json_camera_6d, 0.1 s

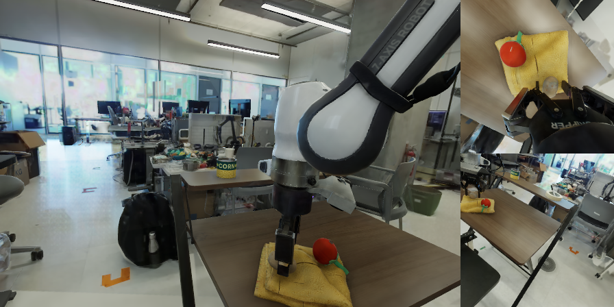R 113 219 454, -4 98 17, -38 14 -91, 60. Camera 335, 6 -98 -18
{"arm": {"position": [0.113, 0.219, 0.454], "rotation": [0.922, 0.105, -0.372, -0.384, 0.138, -0.913], "gripper": 0.060}}

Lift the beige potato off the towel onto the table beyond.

{"arm": {"position": [0.110, 0.222, 0.457], "rotation": [0.922, 0.116, -0.370, -0.384, 0.142, -0.912], "gripper": 0.020}}
